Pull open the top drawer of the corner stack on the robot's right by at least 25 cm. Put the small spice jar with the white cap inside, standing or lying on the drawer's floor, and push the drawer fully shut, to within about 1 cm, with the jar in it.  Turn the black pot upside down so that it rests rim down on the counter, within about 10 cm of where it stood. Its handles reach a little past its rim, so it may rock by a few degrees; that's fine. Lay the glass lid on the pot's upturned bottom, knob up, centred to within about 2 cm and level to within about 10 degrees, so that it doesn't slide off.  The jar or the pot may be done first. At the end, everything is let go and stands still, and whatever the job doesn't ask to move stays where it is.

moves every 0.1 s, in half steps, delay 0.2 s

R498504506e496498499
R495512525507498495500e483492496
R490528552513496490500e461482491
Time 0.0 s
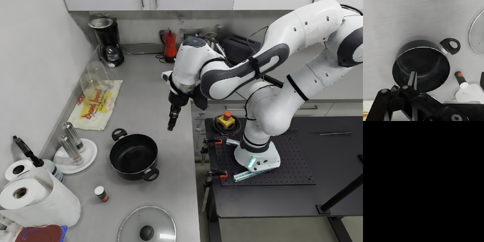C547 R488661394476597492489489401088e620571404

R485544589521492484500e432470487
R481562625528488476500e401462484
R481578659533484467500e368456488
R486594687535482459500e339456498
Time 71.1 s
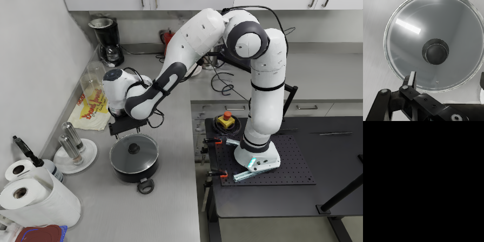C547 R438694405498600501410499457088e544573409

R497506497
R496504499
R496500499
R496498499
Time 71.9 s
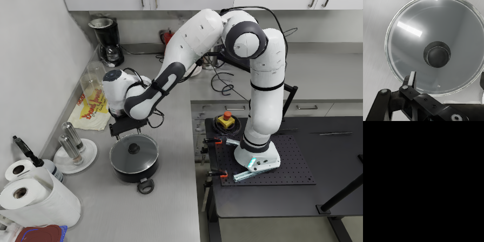C547 R439695404500600500410500457088e544573410

hold
hold
hold
hold
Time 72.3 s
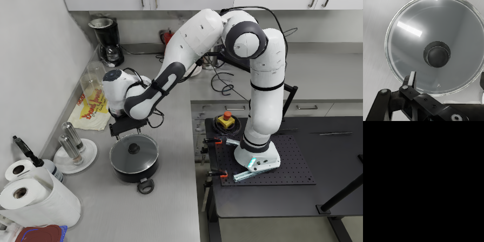C547 R439695404500600500410500457088e544573410

hold
hold
hold
hold
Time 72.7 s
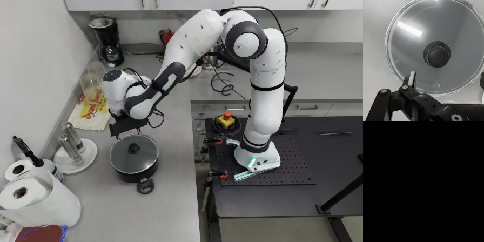C547 R439695404500600500410500457088e544573410

hold
hold
hold
hold
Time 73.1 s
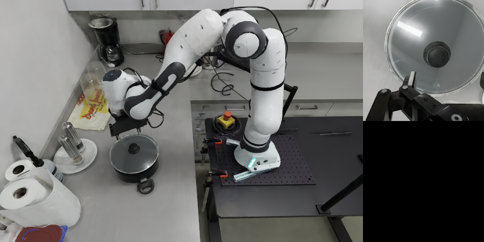C547 R439695404500600500410500457088e544573410

done
